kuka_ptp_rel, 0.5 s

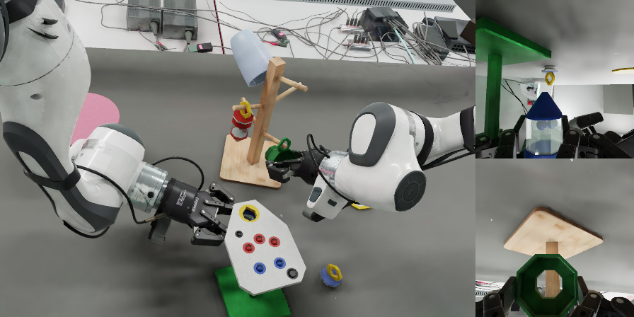R joints 60 21 -13 -127 -131 159 -28, 443 -77 111, 71 33 -63, -42 91 -1, 68. L joints -23 27 -13 -136 -100 113 -17, 266 39 114, -32 -92 -24, 95 -32 -3, 40. Camera -116 197 787, 63 -19 -75, -13 -98 14

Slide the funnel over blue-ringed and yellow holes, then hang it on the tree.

R: PTP_REL {A1 -0.87, A2 2.65, A3 0.17, A4 3.00, A5 -0.68, A6 0.76, A7 0.57}
R: GRIP(28.0)
L: GRIP(0.8)
